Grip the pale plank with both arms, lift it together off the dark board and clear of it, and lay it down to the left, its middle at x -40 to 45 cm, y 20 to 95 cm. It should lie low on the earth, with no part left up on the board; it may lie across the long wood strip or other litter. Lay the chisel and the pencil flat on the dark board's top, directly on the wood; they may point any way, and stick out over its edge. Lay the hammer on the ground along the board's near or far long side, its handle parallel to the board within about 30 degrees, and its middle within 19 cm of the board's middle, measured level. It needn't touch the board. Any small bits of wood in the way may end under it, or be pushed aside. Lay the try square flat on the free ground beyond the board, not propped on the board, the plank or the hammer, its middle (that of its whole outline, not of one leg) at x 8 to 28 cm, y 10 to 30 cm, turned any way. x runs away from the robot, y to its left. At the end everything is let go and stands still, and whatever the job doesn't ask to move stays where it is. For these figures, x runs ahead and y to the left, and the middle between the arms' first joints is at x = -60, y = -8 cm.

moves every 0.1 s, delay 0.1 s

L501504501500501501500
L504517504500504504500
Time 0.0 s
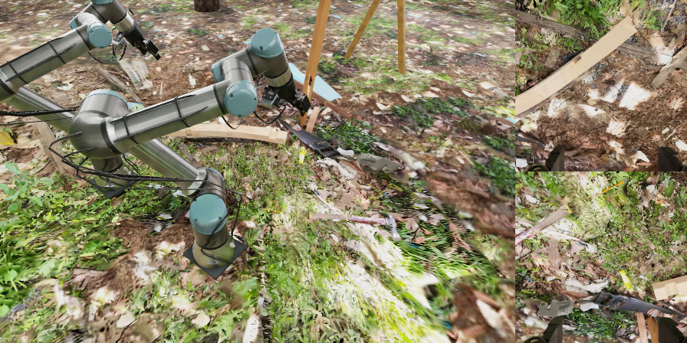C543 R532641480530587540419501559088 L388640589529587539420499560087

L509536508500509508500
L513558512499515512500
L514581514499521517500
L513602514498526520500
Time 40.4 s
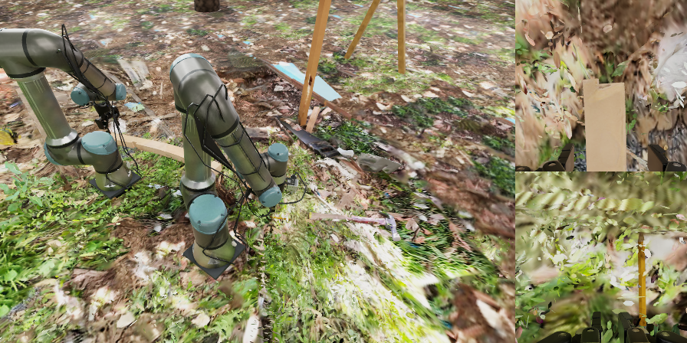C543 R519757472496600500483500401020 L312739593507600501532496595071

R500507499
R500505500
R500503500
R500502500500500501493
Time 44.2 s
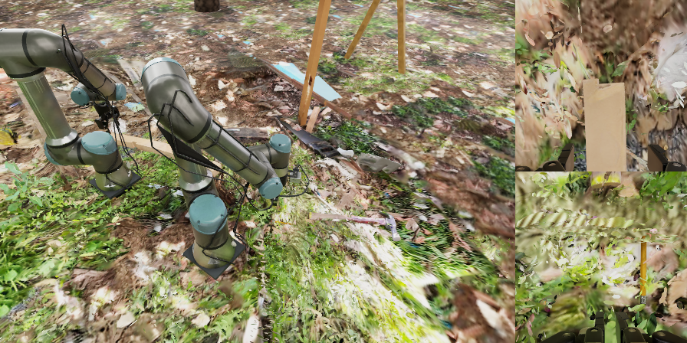C543 R521745469497600500483500401012 L312739593507600501532496595071

R509503485
R508504486500500499508
R508504487500500499508
R507503488500500499508
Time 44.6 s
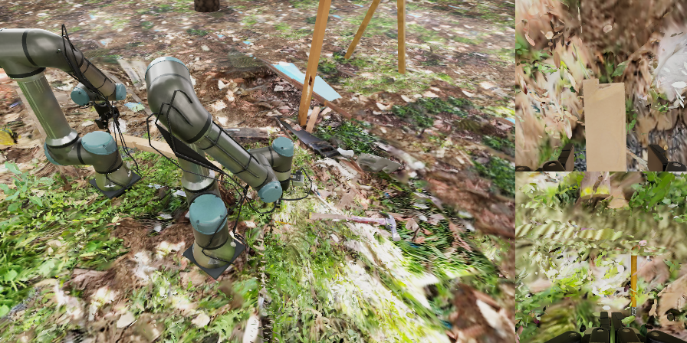C543 R523746466497600500483500401006 L312739593507600501532496595071

R507503488500500499511
R507503488500500499506
R506503489
R506503490
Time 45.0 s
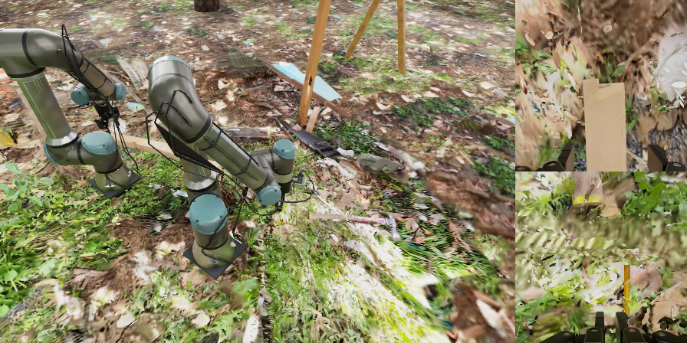C543 R525746463498600500483500401015 L312739593507600501532496595071

R505503491500500500505
R505502491
R504502492
R504502493
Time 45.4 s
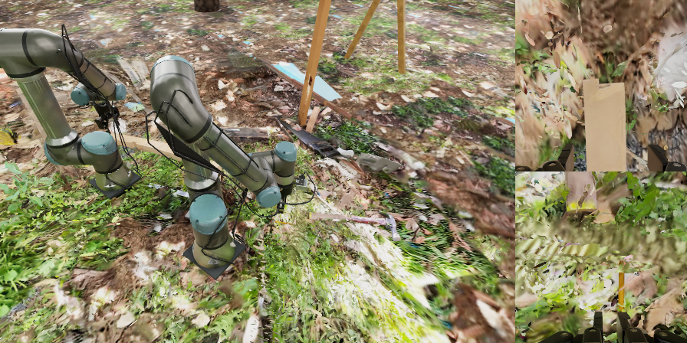C543 R527747461499600500483500401018 L312739593507600501532496595071

R503502493
R503502494
R503502495
R502502495
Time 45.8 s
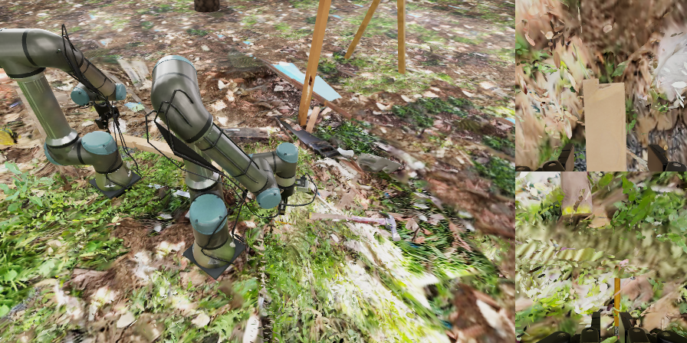C543 R528747460499600500483500401020 L312739593507600501532496595071

R502502495500500499500
R502502496
R502502496
R502502496
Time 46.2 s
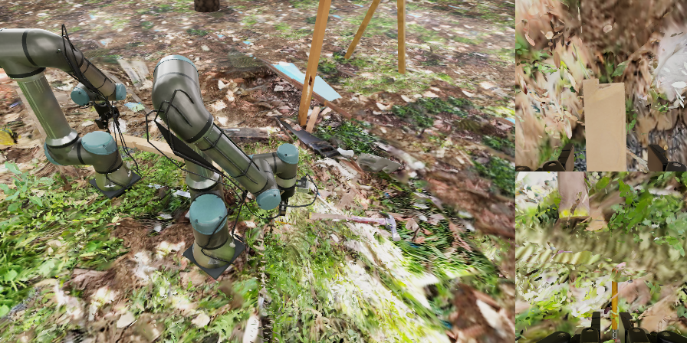C543 R528747459499600500483500401020 L312739593507600501532496595071

R502502496
R501502496
R501502496
R501501496
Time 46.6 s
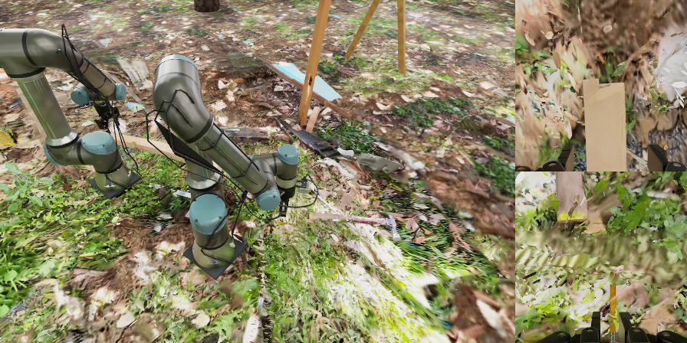C543 R529747458500600500483500401020 L312739593507600501532496595071

R502501496
R502501496
R501501496
R501501497
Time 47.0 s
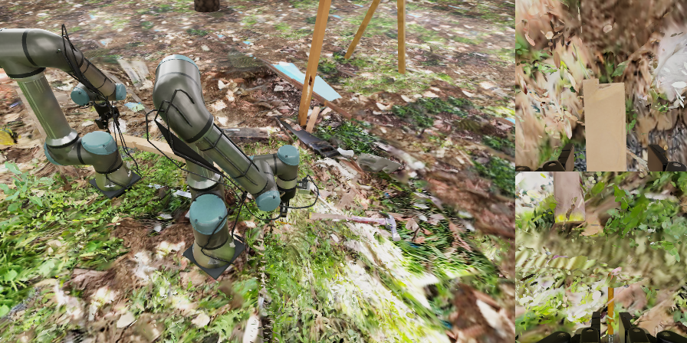C543 R530748457500600500483500401020 L312739593507600501532496595071

R500501498
hold
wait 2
R501507499
R503512499
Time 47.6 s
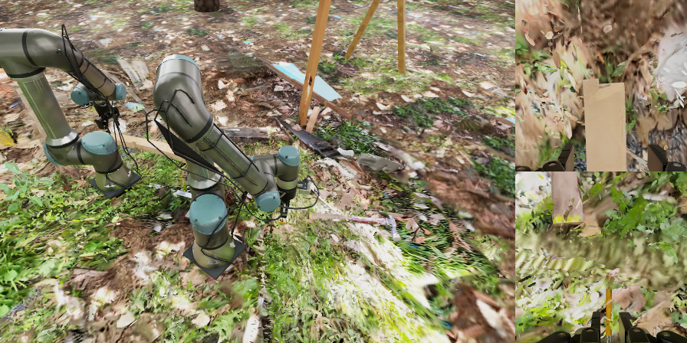C543 R530748456500600500483500401020 L312739593507600501532496595071

R504516499500501501500
R505519499
R505521499
R504522499
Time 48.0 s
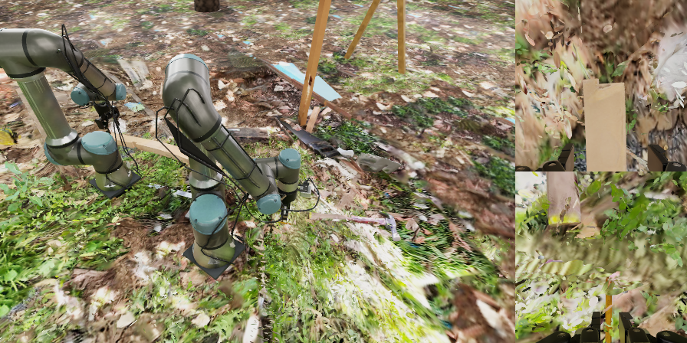C543 R531751456499600500483500401020 L312739593507600501532496595071

R503522499
R502523499
R501519500
R501515500
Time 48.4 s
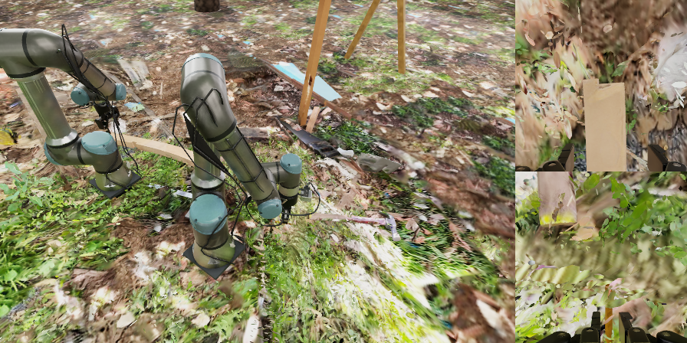C543 R531757456499600500482500402020 L312739593507600501532496595071

R501510500
R500507500
R500504501
R500503501
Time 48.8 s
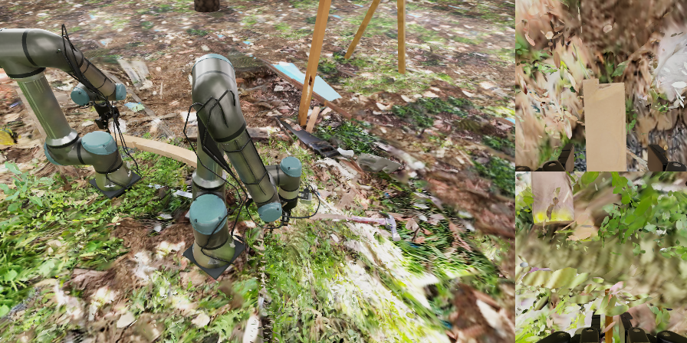C543 R531760456499600500482500402020 L312739593507600501532496595071

R500501501500500501492
R500500501500500501492
R500500501500500501479
R501500501500500500479
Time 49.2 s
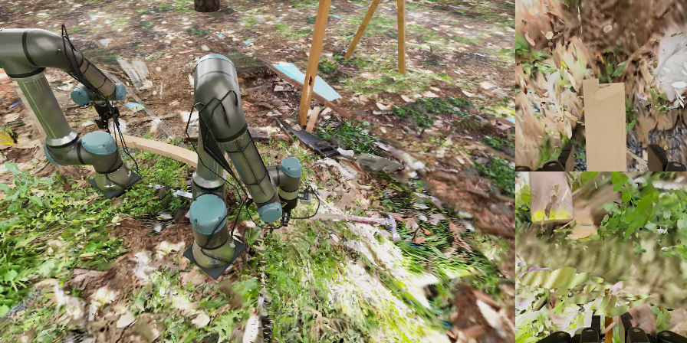C543 R531760456498600500482500402018 L312739593507600501532496595071

R501500501500500500484
R501500501500500500487
R500500501500500500493
R500499500500500500493
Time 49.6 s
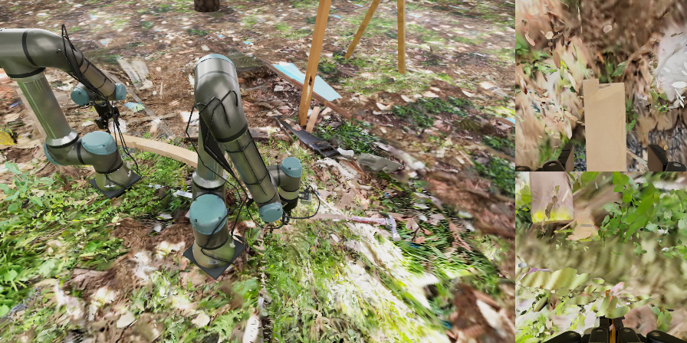C543 R532760456498600500482500402007 L312739593507600501532496595071

R500494500500500500493
R500488500
R500482500
R500479500
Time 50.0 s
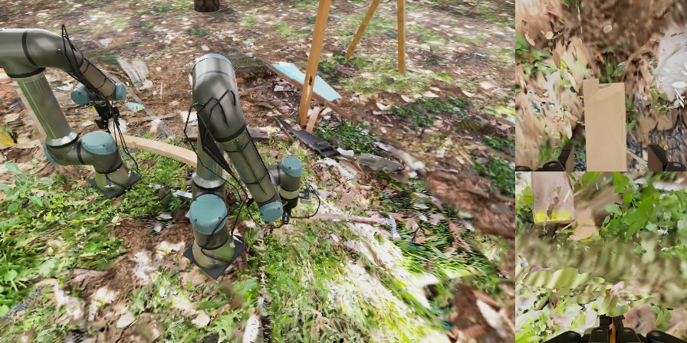C543 R531759456498600500482500402007 L312739593507600501532496595071

R500477500
R500476500
R500475500
R500475499
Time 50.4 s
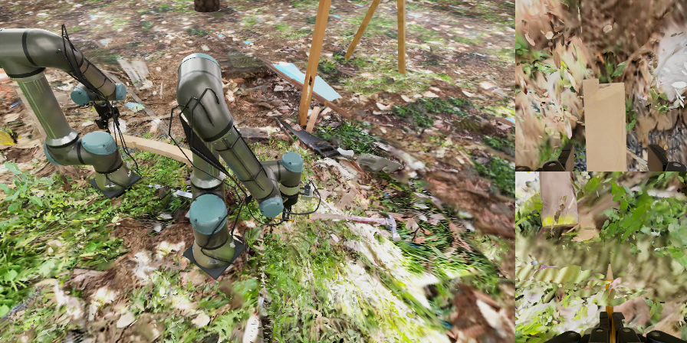C543 R531754456498600500482500402007 L312739593507600501532496595071

R500475499
R500475499
R500481499
R501487500
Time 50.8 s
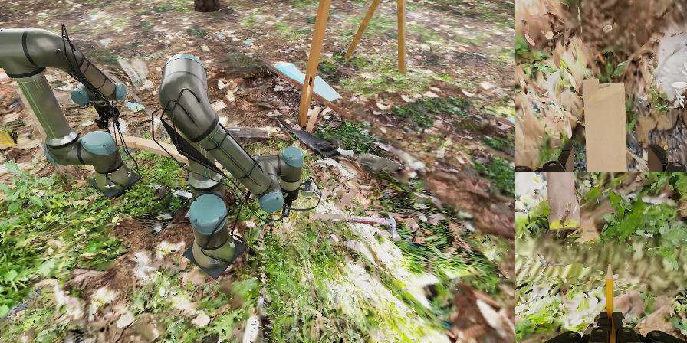C543 R531748456498600500482500402007 L312739593507600501532496595071

R501493500
R501496500
hold
hold
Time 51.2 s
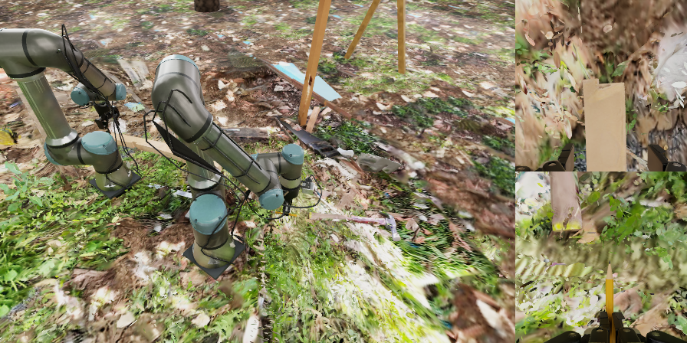C543 R532746456498600500482500402007 L312739593507600501532496595071

hold
R502499502
R507497509
R516493521500502500493
R525489536500504500493
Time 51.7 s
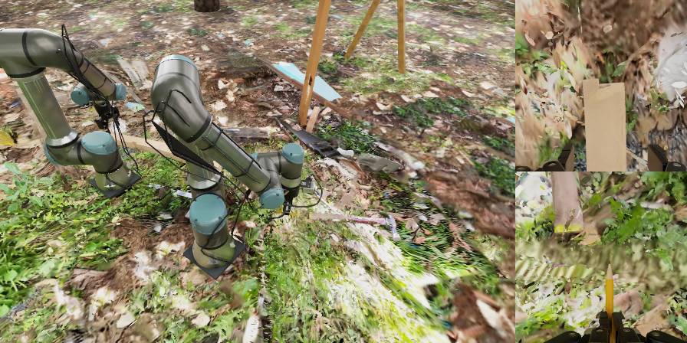C543 R532745457498600500482500402007 L312739593507600501532496595071

R533485555501505500493
R538481575501507500493
R539479596501508500493
R536479617501509501493
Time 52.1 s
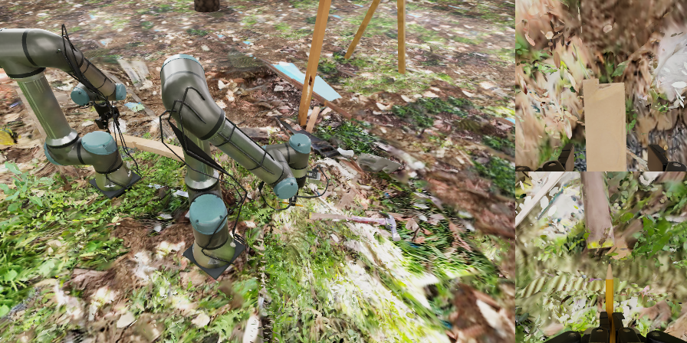C543 R540741469498600501478500402007 L312739593507600501532496595071

R525484596501507501493
R517486611501507501493
R506487626501508501493
R502491603500506501493
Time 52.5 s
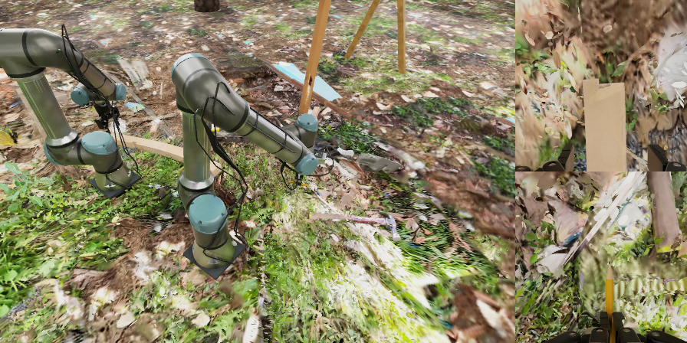C543 R547736494498600502472501404007 L312739593507600501532496595071

R490492621500507501493
R475493635500508501493
R476496610500507501493
R460497624500508502493
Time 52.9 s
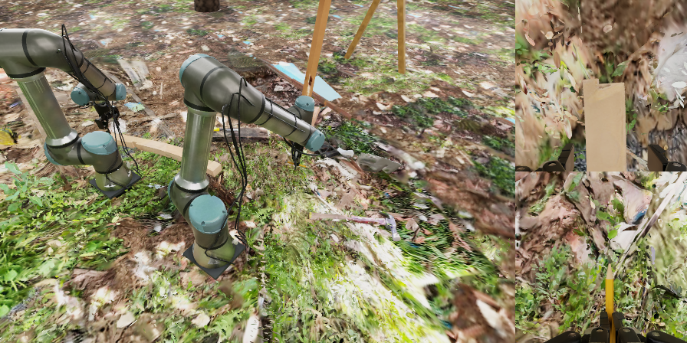C543 R546734523498600502466501406007 L312739593507600501532496595071

R444500632500508502493
R451501605500506502493
R436503613500507502493
R424505612500507502493
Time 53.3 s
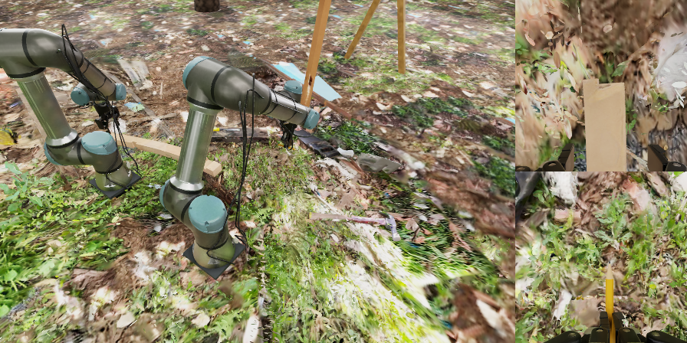C543 R535733552496600503460501408007 L312739593507600501532496595071

R437505588500506501493
R426507588500506501493
R422508582500506501493
R419509577500505501493
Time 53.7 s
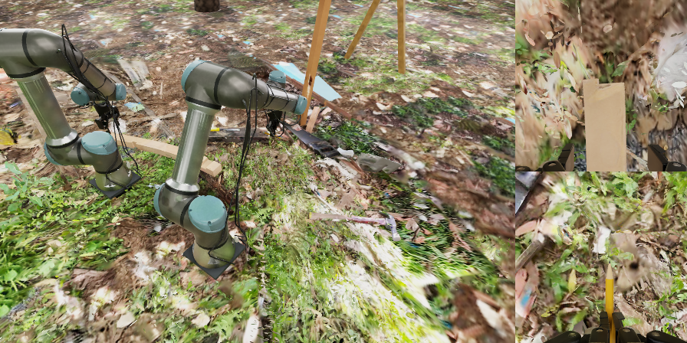C543 R518733576496600503455501411007 L312739593507600501532496595071

R424509567499505501493
R440508550499503501493
R459506532
R476505518
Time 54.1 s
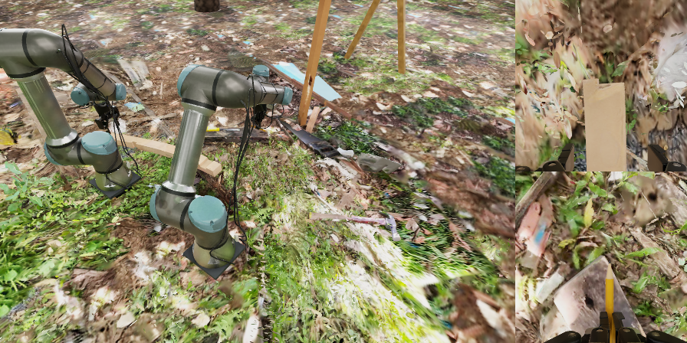C543 R501734592495600503452500412007 L312739593507600501532496595071

R487504509
R494503504
R497503501
R500502500
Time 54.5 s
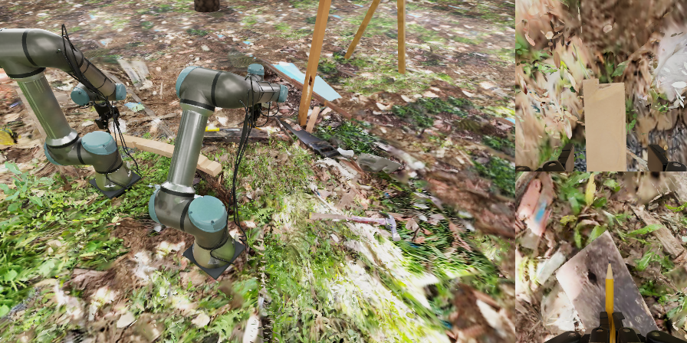C543 R496735596495600503451500413007 L312739593507600501532496595071

R501501499
R502500498
R502500498
R502500498
R502499499
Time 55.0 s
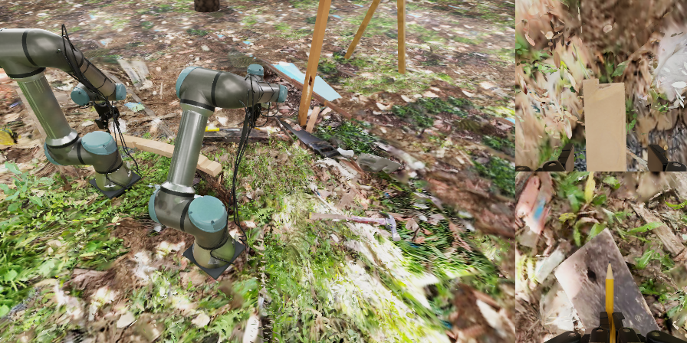C543 R495736596495600502451499413007 L312739593507600501532496595071

R502498500
R501498500
R501498501
hold
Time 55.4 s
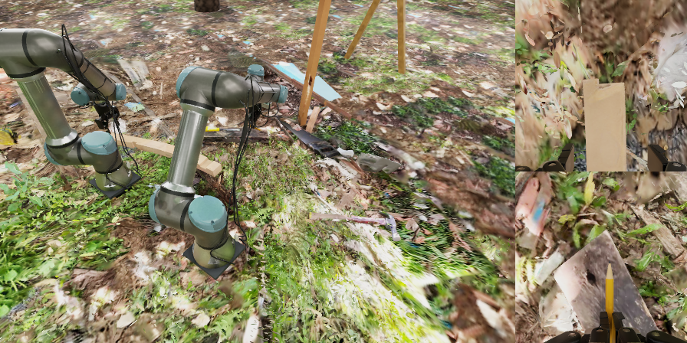C543 R496736595495600502451499413007 L312739593507600501532496595071

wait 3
R500504500
R499509500
R499510500
R499514499
R499516499
R499514499
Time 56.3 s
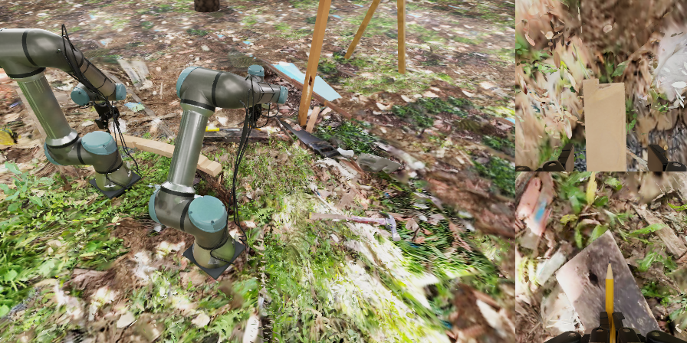C543 R496737596495600503451500413007 L312739593507600501532496595071

R499513499
R499513498
R499510498500500500514
R499508498500500500513
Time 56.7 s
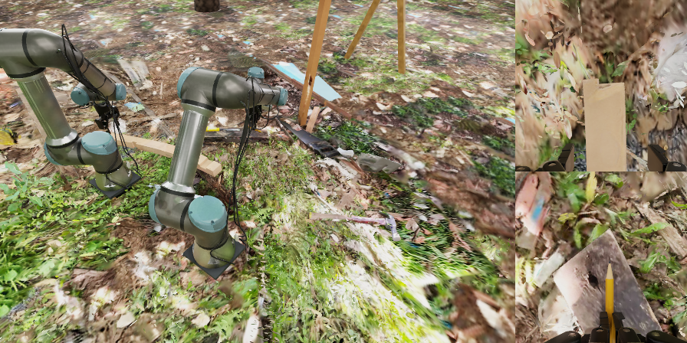C543 R496739596495600503451500413007 L312739593507600501532496595071

R499506499500500500513
R499504499500500501513
R499500499499500501508
R499495499
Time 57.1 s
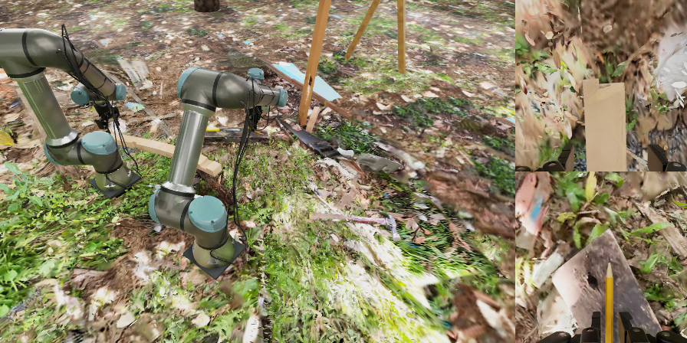C543 R496740596495600503451500413020 L312739593507600501532496595071

R500491499
R500487500
R500484500
R500481500
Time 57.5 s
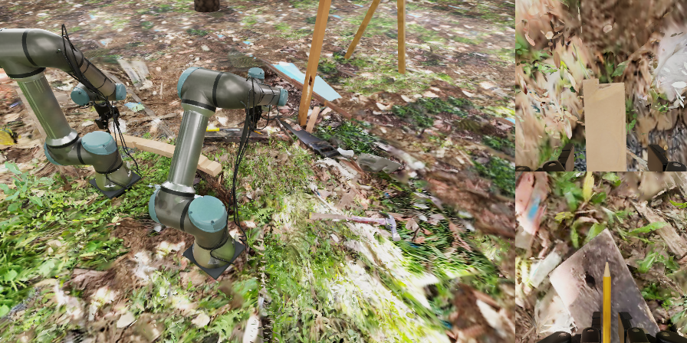C543 R496739595494600502451499413020 L312739593507600501532496595071

R501484500
R501488500
R501492501
R501495501
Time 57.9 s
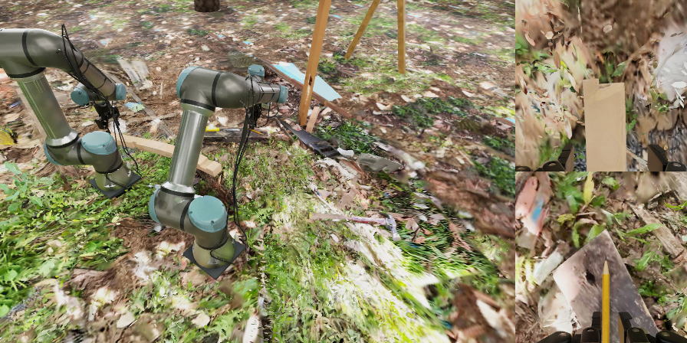C543 R496736595494600502451499413020 L312739593507600501532496595071

R500496501
R500497501
R500498500
hold
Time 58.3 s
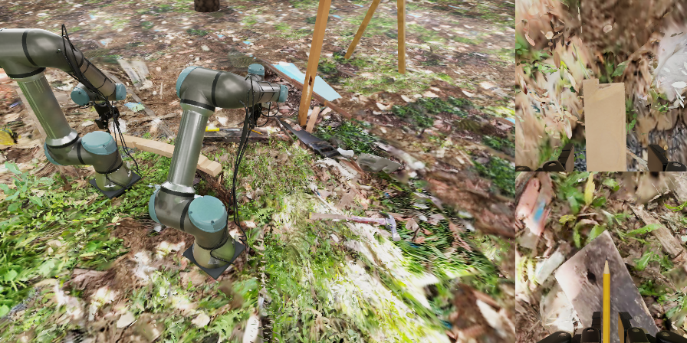C543 R496735595494600502451499413020 L312739593507600501532496595071

hold
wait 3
R504501498
R515502494
R533502488501498499500
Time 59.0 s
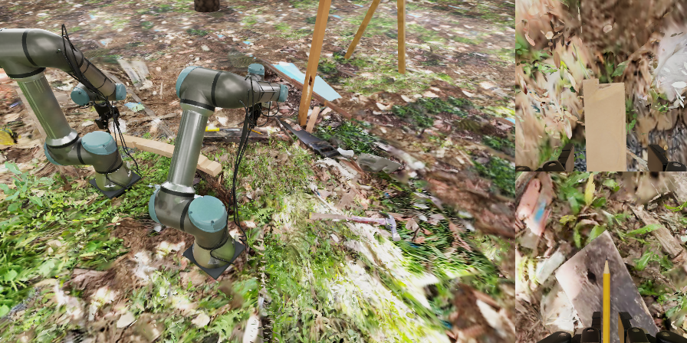C543 R496735595494600502451499413020 L312739593507600501532496595071

R554502479501497499500
R576503468501495498500
R597504455501494498500
R613505441500493498500
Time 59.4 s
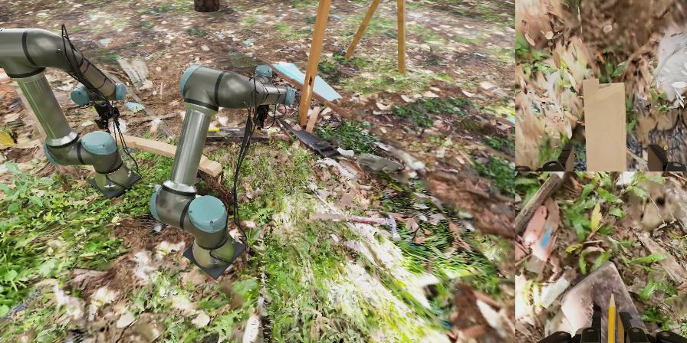C543 R508735591495600503453500412020 L312739593507600501532496595071

R591504450500494498500
R599505439500494498500
R607505426500493498500
R586504438500494499500
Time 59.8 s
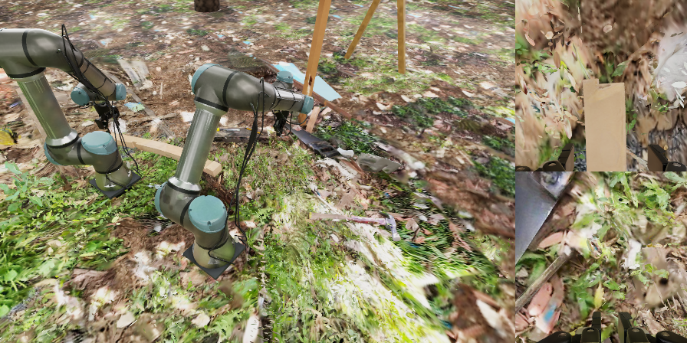C543 R532737578496600503458501409020 L312739593507600501532496595071

R596505422500493498500
R602506407500492498500
R582505422500493498500
R589505405499492498500
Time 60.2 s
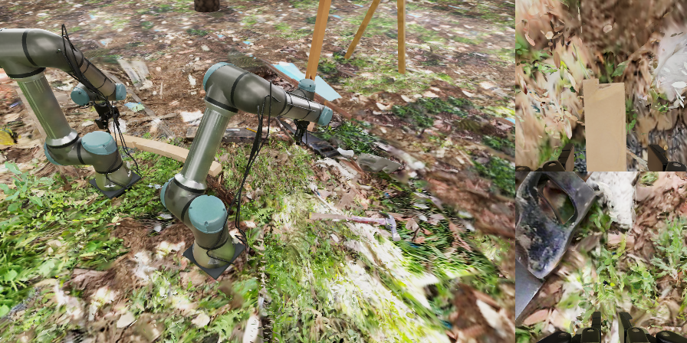C543 R556738560497600503464502407020 L312739593507600501532496595071

R590506391499491498500
R571505410499493499500
R573506395499492499500
R571506383499492499500
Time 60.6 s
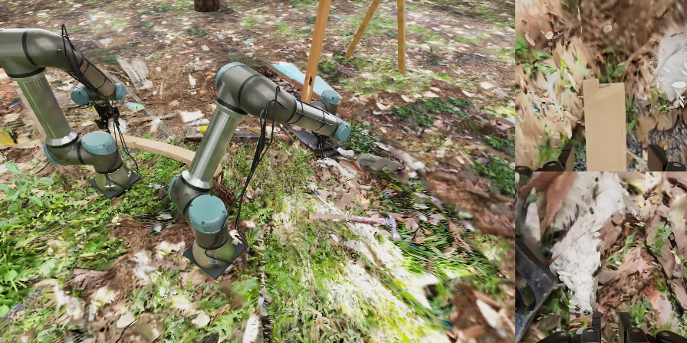C543 R577739537498600502470502405020 L312739593507600501532496595071

R555505405499494499500
R554505393499493499500
R550506386499492499500
R547506376499491499500
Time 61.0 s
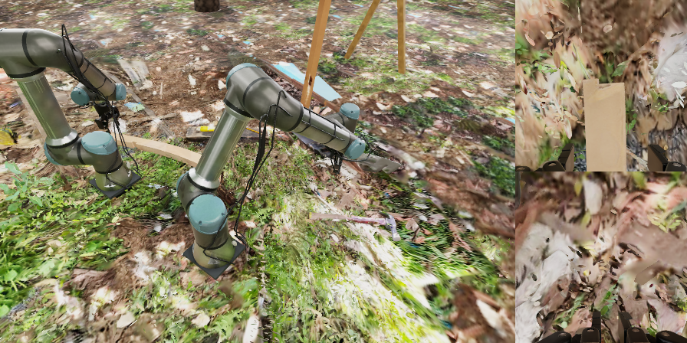C543 R592740513499600502476501403020 L312739593507600501532496595071

R535505401499493499500
R529505401499493499500
R523505405499494500500
R519505406499494500500
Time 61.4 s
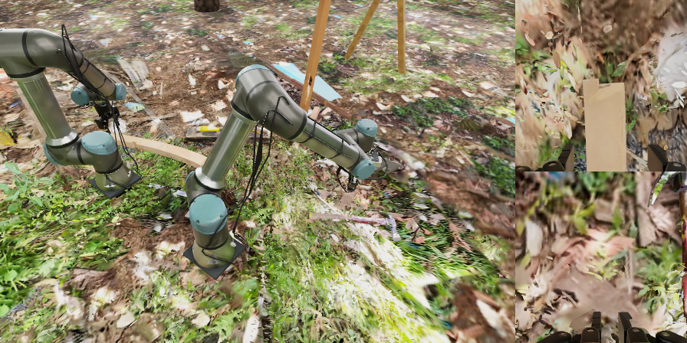C543 R602742487500600501482501402020 L312739593507600501532496595071

R514504412499494500500
R510504426499495500500
R506503445499496500500
R503502465
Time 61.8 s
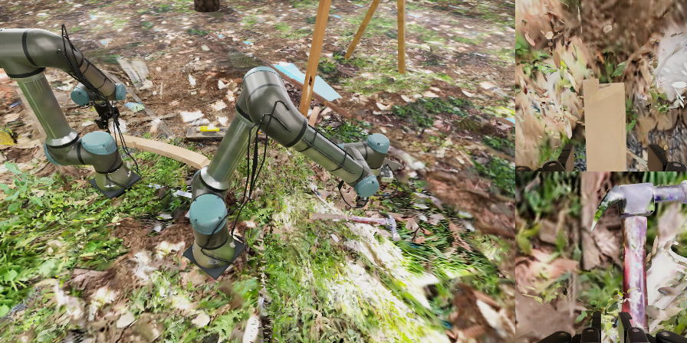C543 R606743466500600500487500401020 L312739593507600501532496595071

R502501480
R501500489
R501500495
R500500497
